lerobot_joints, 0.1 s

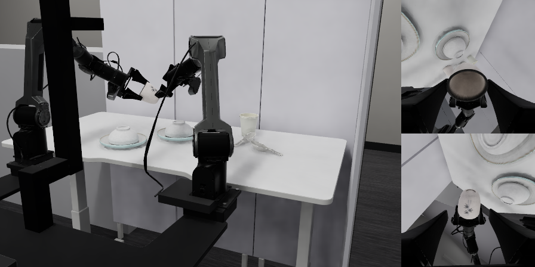R joints 30 121 -97 65 43 53, 421 81 209, 27 82 -50, -80 -10 -59, 84. L joints 6 104 -63 -79 56 -21, 422 173 189, 44 -77 -46, 80 10 59, 75. Camera -818 -645 426, 88 40 -27, 42 -91 1
{"right_j1.pos": 30.1, "right_j2.pos": 120.6, "right_j3.pos": -96.9, "right_j4.pos": 64.5, "right_j5.pos": 43.3, "right_j6.pos": 53.4, "right_grip.pos": 85, "left_j1.pos": 6.3, "left_j2.pos": 104.1, "left_j3.pos": -63.3, "left_j4.pos": -79.4, "left_j5.pos": 55.9, "left_j6.pos": -21.5, "left_grip.pos": 76}

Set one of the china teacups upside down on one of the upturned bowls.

{"right_j1.pos": 28.5, "right_j2.pos": 124.3, "right_j3.pos": -97.5, "right_j4.pos": 73.6, "right_j5.pos": 47.0, "right_j6.pos": 44.6, "right_grip.pos": 85, "left_j1.pos": 6.3, "left_j2.pos": 104.1, "left_j3.pos": -63.3, "left_j4.pos": -79.4, "left_j5.pos": 55.9, "left_j6.pos": -21.5, "left_grip.pos": 58}
